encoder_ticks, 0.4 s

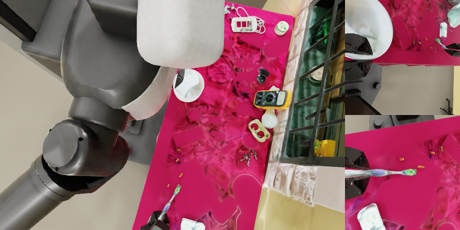R joints 67 -53 -34 -111 -3 -3 54, 168 -412 48, 15 43 -89, 95 -31 1, 12. L joints 53 68 -16 -140 -1 11 -22, 80 72 88, 6 -77 -64, -100 -6 -1, 5. Camera 148 -200 967, -5 17 -98, 96 26 0
2812,1448,1666,782,2017,2014,2659,12,2648,2820,1861,452,2042,2172,1799,5

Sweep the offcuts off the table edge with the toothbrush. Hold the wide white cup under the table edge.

2788,1417,1696,835,2024,1975,2659,0,3061,3054,2051,518,1998,1992,2052,0
